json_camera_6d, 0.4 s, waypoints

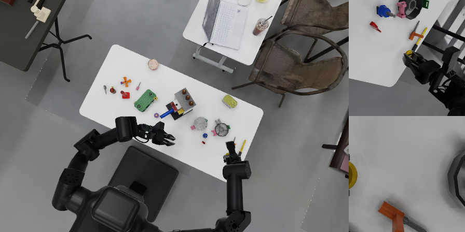R 360 270 1306, 5 -1 100, 97 -23 -5, 33. L -11 151 1164, 84 35 42, -8 84 -53, 24. Camera 1383, 0 -10 -100
{"right": {"position": [0.360, 0.270, 1.306], "rotation": [-0.231, -0.973, -0.001, 0.972, -0.230, -0.055], "gripper": 0.033}, "left": {"position": [-0.011, 0.151, 1.164], "rotation": [0.542, -0.409, -0.734, -0.084, 0.843, -0.532], "gripper": 0.024}}

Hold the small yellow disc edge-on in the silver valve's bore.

{"right": {"position": [0.232, 0.235, 1.258], "rotation": [-0.504, -0.819, -0.272, 0.851, -0.418, -0.318], "gripper": 0.022}, "left": {"position": [-0.010, 0.153, 1.163], "rotation": [0.542, -0.411, -0.733, -0.086, 0.841, -0.534], "gripper": 0.024}}
